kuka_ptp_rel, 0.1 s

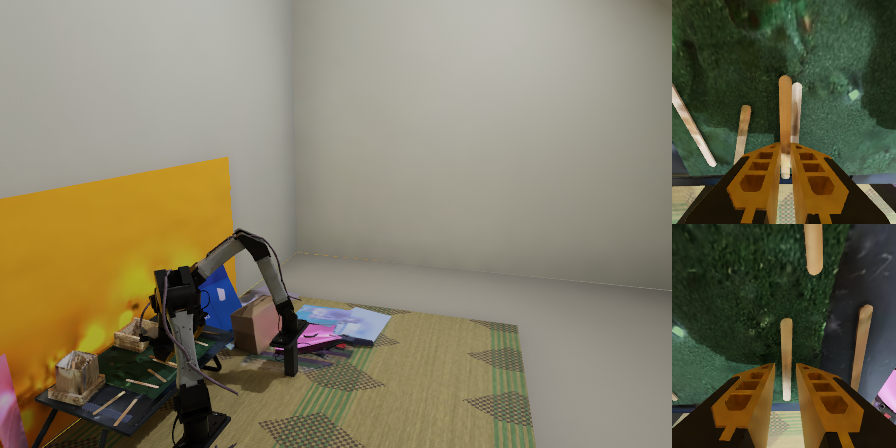R joints 36 110 75 -51 6 37, 306 -110 34, 12 -4 -99, -3 -100 4, 20. L joints -44 110 76 -46 -5 -43, 295 55 40, 20 -5 -98, 0 -100 5, 7. Camera -665 1167 855, 30 -92 -25, -95 -31 0

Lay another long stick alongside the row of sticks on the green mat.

R: PTP_REL {A1 -0.01, A2 0.02, A3 -0.05, A4 0.03, A5 0.00, A6 0.00}
R: GRIP(19.7)
L: PTP_REL {A1 0.06, A2 0.09, A3 -0.08, A4 0.10, A5 -0.02, A6 0.35}
L: GRIP(3.1)
